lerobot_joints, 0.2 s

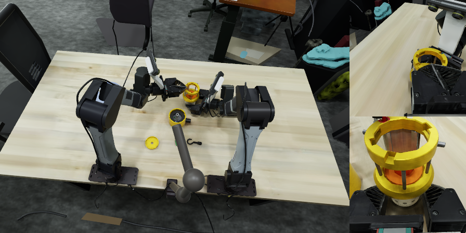R joints 4 121 49 32 -58 -36, 409 -55 26, 34 88 -34, 93 -36 0, 56. L joints -15 105 47 42 53 13, 395 -15 149, 35 -92 -17, -94 -35 0, 0. Camera -170 -8 846, 50 3 -87, 9 -100 2
{"right_j1.pos": 4.3, "right_j2.pos": 121.1, "right_j3.pos": 49.1, "right_j4.pos": 31.7, "right_j5.pos": -57.8, "right_j6.pos": -35.6, "right_grip.pos": 60, "left_j1.pos": -15.3, "left_j2.pos": 105.3, "left_j3.pos": 47.2, "left_j4.pos": 41.6, "left_j5.pos": 53.4, "left_j6.pos": 13.5, "left_grip.pos": 0}

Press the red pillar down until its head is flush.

{"right_j1.pos": 4.3, "right_j2.pos": 121.1, "right_j3.pos": 49.1, "right_j4.pos": 31.7, "right_j5.pos": -57.8, "right_j6.pos": -35.6, "right_grip.pos": 16, "left_j1.pos": -15.4, "left_j2.pos": 107.8, "left_j3.pos": 44.7, "left_j4.pos": 44.5, "left_j5.pos": 53.2, "left_j6.pos": 13.3, "left_grip.pos": 0}
